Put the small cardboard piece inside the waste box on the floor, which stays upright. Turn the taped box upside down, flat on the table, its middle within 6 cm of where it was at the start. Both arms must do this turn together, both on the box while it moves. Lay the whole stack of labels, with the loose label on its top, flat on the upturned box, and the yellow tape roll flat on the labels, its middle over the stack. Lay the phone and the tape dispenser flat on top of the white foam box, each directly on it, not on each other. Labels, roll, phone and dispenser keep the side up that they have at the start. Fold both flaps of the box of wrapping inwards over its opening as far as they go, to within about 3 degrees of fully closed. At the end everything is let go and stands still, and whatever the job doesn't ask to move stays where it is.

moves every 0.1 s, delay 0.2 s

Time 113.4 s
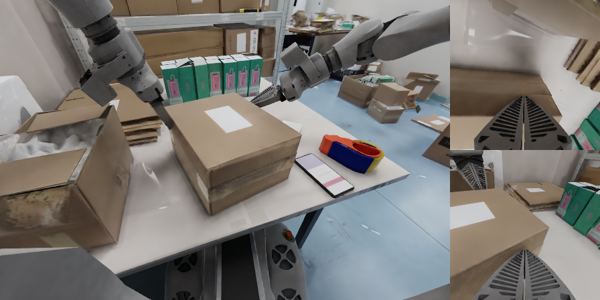C539 R516570396420557516511488599000e614503304 L458569364522593529440490579000e406455274 E500539

R508500497500503500500 L510499509500504499500
R508500497500503501500 L510499508501504499500
R508500498499503501500 L510498508501503499500
R507500498 L509498508500503499500
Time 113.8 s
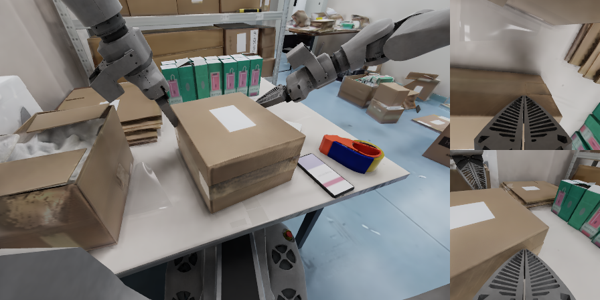C539 R521570396421557520516488598000e617503300 L461569367523593527444490582000e409455277 E500539

R506501498499502500500 L509498508500503499500
R505501497499502500500 L508499507501503499500
R504501497500502500500 L508499506
R504501497500502500500 L507498506501502499500
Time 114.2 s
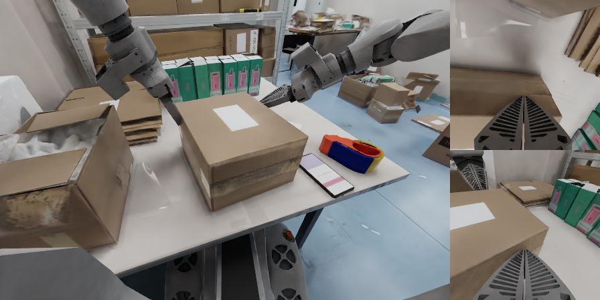C539 R524570396421557522520489597000e619503298 L463569369524593526447490584000e410455279 E500539

R503501497 L507498505
R503501498 L504498503
R502502499 L501498502
R503502499 L500499501
